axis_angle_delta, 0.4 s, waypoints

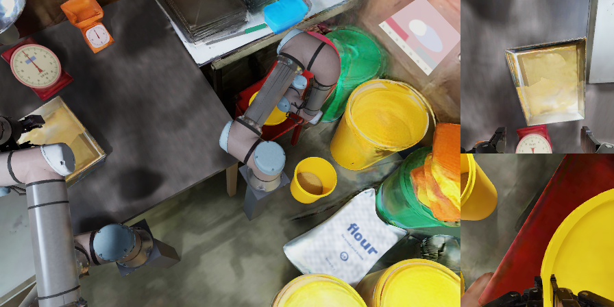R 335 -720 458, 0 0 -100, 82 58 0, 11. L 378 364 1209, 48 1 -88, -2 100 -1, 87. Camera -278 24 2023, 33 -19 -93, -49 -87 0

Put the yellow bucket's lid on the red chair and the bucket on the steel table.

right position: 0.1 0.1 -0.8; rotation: 0.98 0.13 -0.17 0.2; gripper: 0.0
